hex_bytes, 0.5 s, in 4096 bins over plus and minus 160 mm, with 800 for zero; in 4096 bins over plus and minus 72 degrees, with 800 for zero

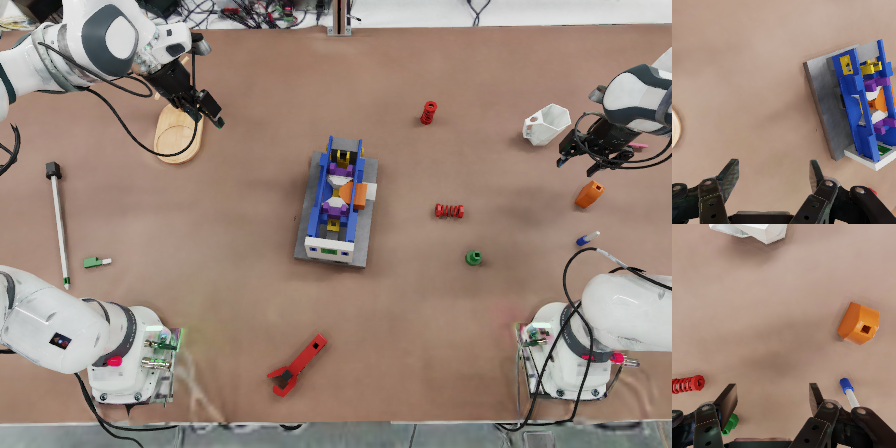R 572 860 455, -15 98 -15, 96 10 -27, 69. L -290 770 527, 33 94 -12, 82 -35 -45, 70. Camera 1039, 0 94 34, 100 0 0

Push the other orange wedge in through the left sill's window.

A2AC6E7E57DC7DC9832D78008008008008008002D1
